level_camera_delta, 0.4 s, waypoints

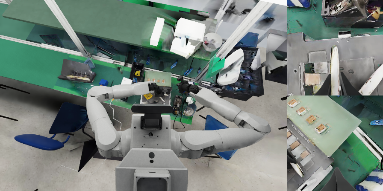R 285 1213 475, -42 75 51, 77 0 64, 0. L 171 1311 421, 53 85 -4, -18 7 -98, 13. Camera 1436, -1 95 30, 100 1 0

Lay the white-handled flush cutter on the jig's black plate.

R500500500 L498501500500500500516
